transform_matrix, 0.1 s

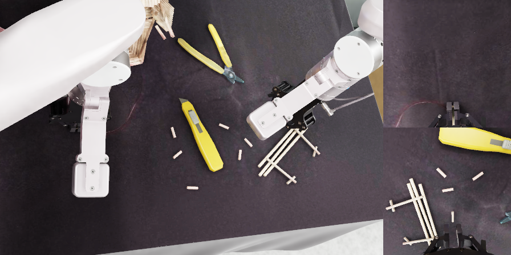R 435 -255 39, 0 0 -100, 87 49 0, 13. L 435 99 9, 0 1 -100, 0 100 1, 3. Camera 159 184 709, 34 -35 -87, -13 -94 32
right matrix: -0.487 0.873 0.002 0.435 0.873 0.487 -0.001 -0.255 -0.002 0.001 -1.000 0.039; gripper: 0.013
left matrix: -1.000 -0.002 0.001 0.435 -0.002 1.000 0.006 0.099 -0.001 0.006 -1.000 0.009; gripper: 0.003

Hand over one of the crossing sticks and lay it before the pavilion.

right matrix: -0.487 0.873 0.002 0.435 0.873 0.487 -0.001 -0.253 -0.002 0.001 -1.000 0.038; gripper: 0.011
left gripper: 0.001
